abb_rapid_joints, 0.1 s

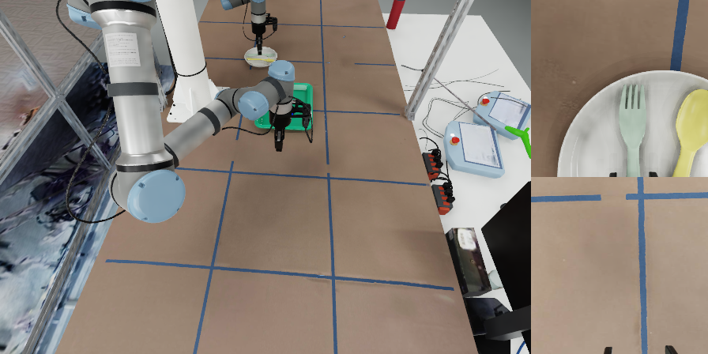R joints 44 -84 119 -91 118 57, 404 -371 160, 0 -1 -100, 0 -100 1, 47. L joints -20 -78 -115 -121 -104 -84, 244 431 36, 0 1 -100, 12 -99 -1, 30. Camera 435 -1116 982, -7 58 -81, 100 9 -2
T_ROB_R: MoveAbsJ [44.3,-83.5,119.2,-90.6,118.5,56.8], vmax, fine, tool0;
T_ROB_R: g_MoveTo 46.6;
T_ROB_L: MoveAbsJ [-20.1,-78.0,-114.8,-121.3,-104.0,-84.1], vmax, fine, tool0;
T_ROB_L: g_MoveTo 30.4;

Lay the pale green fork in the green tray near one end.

T_ROB_R: g_MoveTo 46.3;
T_ROB_L: MoveAbsJ [-19.9,-78.4,-113.9,-121.8,-103.9,-84.3], vmax, fine, tool0;
T_ROB_L: g_MoveTo 30.3;
